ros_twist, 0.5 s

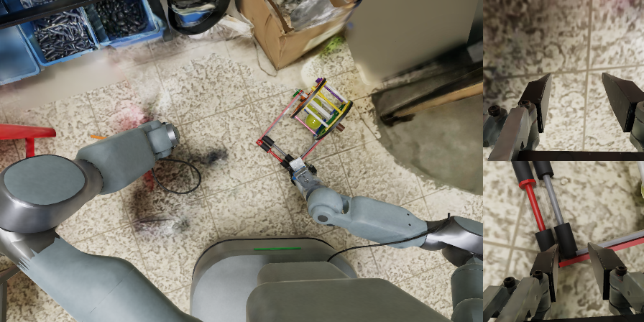R 327 -94 110, 43 0 -90, 55 -79 26, 29. L 434 372 108, 18 3 -98, 93 31 18, 46. Camera 293 200 1105, 5 -9 -100, -1 -100 9

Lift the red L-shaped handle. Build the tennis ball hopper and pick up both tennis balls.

right_twist: {linear: {x: -0.012, y: 0.068, z: -0.076}, angular: {x: -0.19, y: 0.03, z: 0.39}}
right_gripper: {position: 0.028}
left_twist: {linear: {x: -0.033, y: 0.236, z: -0.048}, angular: {x: 0.80, y: 0.35, z: -0.64}}
left_gripper: {position: 0.045}
